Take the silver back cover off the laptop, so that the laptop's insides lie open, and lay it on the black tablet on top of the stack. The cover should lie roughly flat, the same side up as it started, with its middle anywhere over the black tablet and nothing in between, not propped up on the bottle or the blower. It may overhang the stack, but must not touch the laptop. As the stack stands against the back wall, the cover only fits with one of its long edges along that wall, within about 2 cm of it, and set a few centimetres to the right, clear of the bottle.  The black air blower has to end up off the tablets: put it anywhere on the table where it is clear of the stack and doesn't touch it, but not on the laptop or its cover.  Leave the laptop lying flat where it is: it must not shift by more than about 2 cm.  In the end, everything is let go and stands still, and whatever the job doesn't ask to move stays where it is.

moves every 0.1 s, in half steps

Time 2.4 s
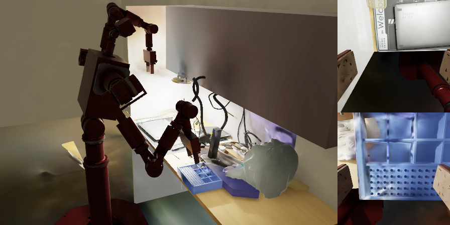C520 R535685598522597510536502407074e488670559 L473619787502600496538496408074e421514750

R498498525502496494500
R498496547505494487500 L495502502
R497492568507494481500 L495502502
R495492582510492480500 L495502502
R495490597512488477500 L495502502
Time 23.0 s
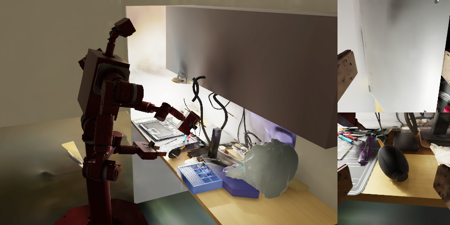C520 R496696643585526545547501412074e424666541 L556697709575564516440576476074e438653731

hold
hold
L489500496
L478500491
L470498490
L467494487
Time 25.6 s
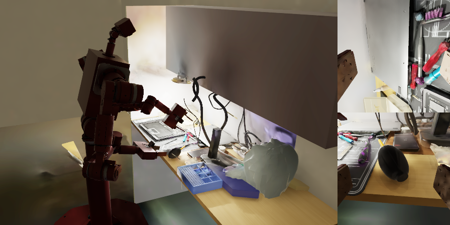C520 R496696643585526545547501412074e424666541 L535685705575564516440576476074e426662733

done
